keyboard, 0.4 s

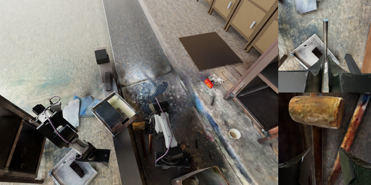R 75 1203 414, -39 77 50, 92 33 21, 52. L -524 941 372, -11 90 42, 97 0 25, 5. Camera 1362, 0 83 56, 100 0 0

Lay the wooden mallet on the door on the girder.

R> a23 f27 s10 z2 L> a22 f36 s38 k3 q5 x5
